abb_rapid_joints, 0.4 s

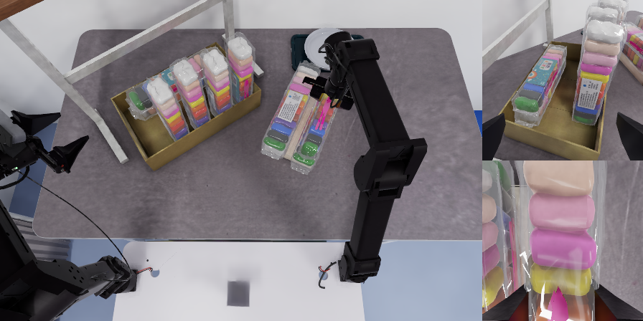R joints 6 123 118 -76 4 32, 450 -278 131, 14 -7 -99, -46 -89 0, 40. L joints 41 79 78 -67 67 67, 314 348 298, 69 -60 -40, -65 -76 0, 88. Camera 10 -20 868, 35 0 -94, -4 -100 -1
T_ROB_R: MoveAbsJ [5.5,122.9,118.3,-76.2,3.9,31.5], vmax, fine, tool0;
T_ROB_R: g_MoveTo 39.7;
T_ROB_L: MoveAbsJ [40.8,78.6,78.1,-66.7,67.0,66.5], vmax, fine, tool0;
T_ROB_L: g_MoveTo 87.8;

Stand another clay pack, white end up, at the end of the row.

T_ROB_R: MoveAbsJ [8.1,121.4,132.3,-86.9,6.2,32.7], vmax, fine, tool0;
T_ROB_R: g_MoveTo 0.0;
